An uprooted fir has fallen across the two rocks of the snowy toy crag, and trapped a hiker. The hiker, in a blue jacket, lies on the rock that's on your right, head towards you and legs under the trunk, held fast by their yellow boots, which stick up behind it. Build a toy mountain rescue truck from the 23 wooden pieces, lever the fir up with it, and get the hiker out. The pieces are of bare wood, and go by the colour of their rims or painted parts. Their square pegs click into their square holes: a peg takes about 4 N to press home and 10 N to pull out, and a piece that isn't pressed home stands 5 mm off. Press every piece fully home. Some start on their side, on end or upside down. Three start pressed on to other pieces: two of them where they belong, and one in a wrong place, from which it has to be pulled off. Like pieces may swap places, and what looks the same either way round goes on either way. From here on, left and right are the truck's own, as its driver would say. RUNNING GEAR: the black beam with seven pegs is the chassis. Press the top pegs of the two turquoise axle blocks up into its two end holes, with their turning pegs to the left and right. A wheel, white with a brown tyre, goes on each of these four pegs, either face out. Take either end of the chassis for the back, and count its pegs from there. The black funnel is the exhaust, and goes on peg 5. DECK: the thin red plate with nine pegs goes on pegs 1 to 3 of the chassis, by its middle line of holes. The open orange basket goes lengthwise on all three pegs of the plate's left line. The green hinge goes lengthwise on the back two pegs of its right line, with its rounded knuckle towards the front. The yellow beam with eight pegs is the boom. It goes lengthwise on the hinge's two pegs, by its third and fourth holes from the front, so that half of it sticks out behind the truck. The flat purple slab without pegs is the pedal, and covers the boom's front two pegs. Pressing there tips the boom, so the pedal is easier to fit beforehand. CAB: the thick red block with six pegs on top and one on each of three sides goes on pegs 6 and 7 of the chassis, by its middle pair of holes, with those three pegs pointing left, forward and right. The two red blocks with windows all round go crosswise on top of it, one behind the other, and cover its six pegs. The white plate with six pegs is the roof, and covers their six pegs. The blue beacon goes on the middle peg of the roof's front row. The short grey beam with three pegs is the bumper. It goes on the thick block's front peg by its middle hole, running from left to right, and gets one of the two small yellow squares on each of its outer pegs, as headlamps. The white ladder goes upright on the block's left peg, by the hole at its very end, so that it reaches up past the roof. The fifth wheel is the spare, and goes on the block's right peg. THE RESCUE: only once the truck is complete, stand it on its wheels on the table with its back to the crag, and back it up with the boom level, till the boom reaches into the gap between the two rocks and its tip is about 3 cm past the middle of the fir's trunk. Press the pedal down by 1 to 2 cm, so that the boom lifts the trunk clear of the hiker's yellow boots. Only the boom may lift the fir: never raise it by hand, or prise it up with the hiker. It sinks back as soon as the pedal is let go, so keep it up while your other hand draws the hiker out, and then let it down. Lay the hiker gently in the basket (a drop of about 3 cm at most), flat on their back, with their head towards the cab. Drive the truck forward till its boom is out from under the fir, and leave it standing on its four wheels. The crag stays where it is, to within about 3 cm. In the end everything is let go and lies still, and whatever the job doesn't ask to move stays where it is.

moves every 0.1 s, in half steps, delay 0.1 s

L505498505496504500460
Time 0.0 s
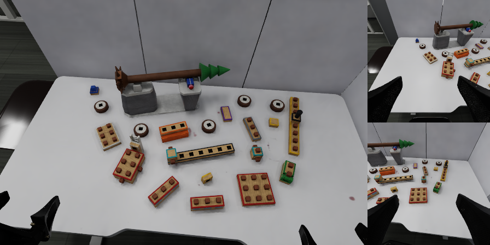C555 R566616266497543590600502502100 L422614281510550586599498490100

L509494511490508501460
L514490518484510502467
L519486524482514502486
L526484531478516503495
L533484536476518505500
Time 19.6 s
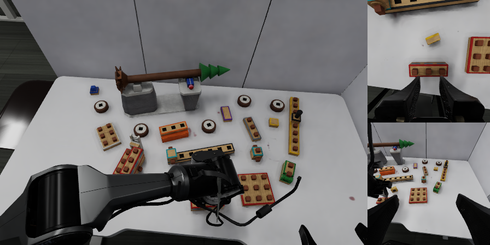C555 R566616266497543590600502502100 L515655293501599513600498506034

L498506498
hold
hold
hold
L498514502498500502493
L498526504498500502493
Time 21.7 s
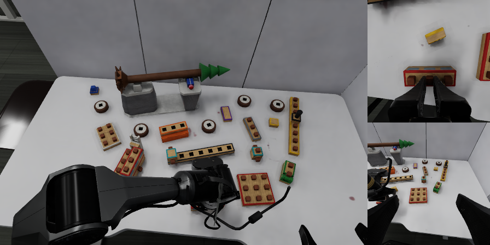C555 R566616266497543590600502502100 L515666293499599512600500506013

L500498504500500500488
L500498504500500500488
hold
hold
hold
L504498498
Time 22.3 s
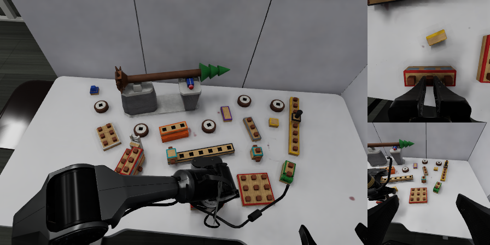C555 R566616266497543590600502502100 L514666294499599512600500506013

L504498498
hold
L502476498
L502454496
L479428507500492500490
L456406517500486498490
L429400527499476494490
L405404531499468492490
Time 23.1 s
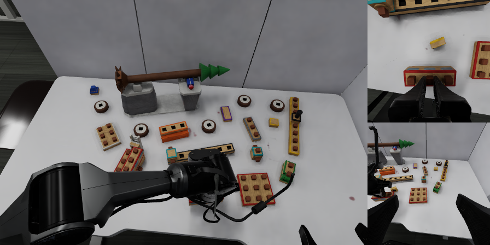C555 R566616266497543590600502502100 L511652297501599514599498511013

L400428526499466494490
L407446517499466494490
L415456514499468494490
L442472505498478496490
L440476507498476496490
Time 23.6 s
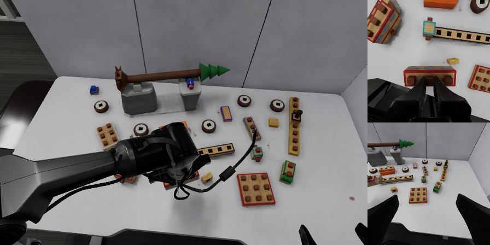C555 R566616266497543590600502502100 L495641303502599516595493531013

L431476512498470496490
L431478512498468496490
L428478519500464496490
L424482523499460494490
L441486515498468496490
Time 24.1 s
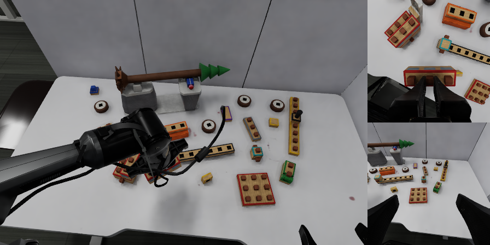C555 R566616266497543590600502502100 L482636308503599517586489549013

L440492517498466496490
L434496522498462496490
L425506527496454498490
L425512531494452499490
L427524531492452501490
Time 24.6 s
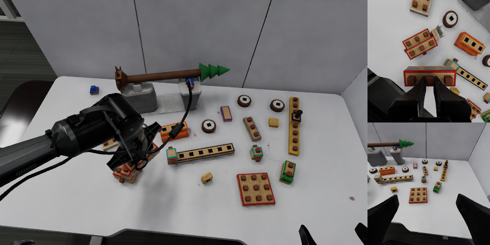C555 R566616266497543590600502502100 L469635315500599517570488571013

L431534530488452503490
L456530517490468503490
L459538513489470505490
L459542515489470505490
L459544515489470505490
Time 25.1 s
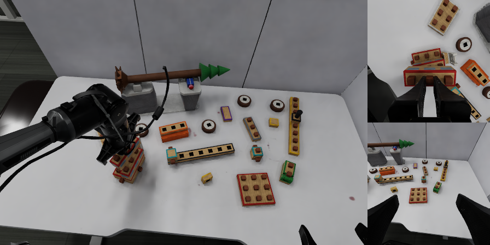C555 R566616266497543590600502502100 L456640322493599510546494588013

L471544509490478503490
L482542502492486501490
L490540497494492501490
L493536495496494500490
L495530495496494500490
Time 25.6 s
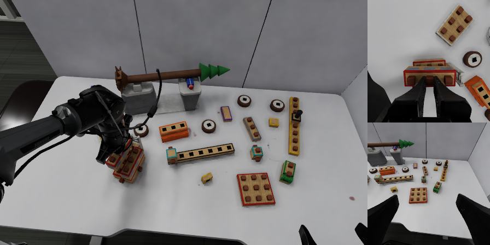C555 R566616266497543590600502502100 L451647324490599506538498592013

L495528493496494500490
L493526493496494500490
L493526493496494500490
L493526493496494500490
L495520493
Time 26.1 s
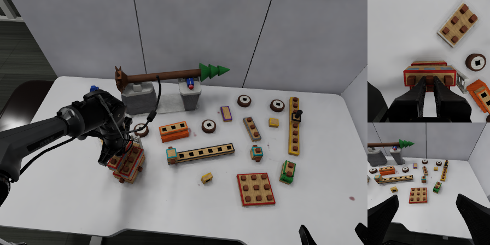C555 R566616266497543590600502502100 L451651325490599505536499593013

L495516493
L497510492
L499508492
L499508492
L497508492
L499508492
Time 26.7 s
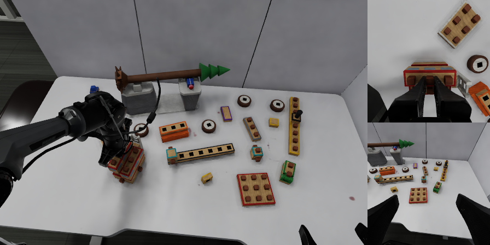C555 R566616266497543590600502502100 L451652325490599505535499594013

L499506494
L500502496
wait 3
L502502500
L504506502
L504506502
L504506502
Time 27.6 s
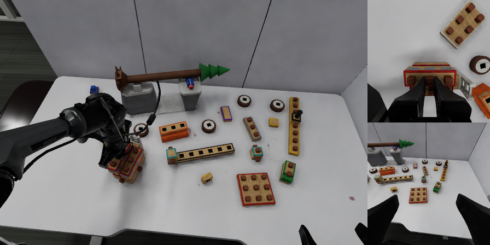C555 R566616266497543590600502502100 L450654324489599504534500594013

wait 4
L502500500500502500490
L504500500
L506502501
L506502501
L506502501
L506500501
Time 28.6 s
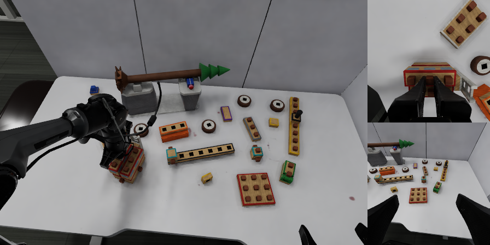C555 R566616266497543590600502502100 L451655324489599504534500594013

L504500502
L504500502
L504500502
L504502500
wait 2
L500502500
hold
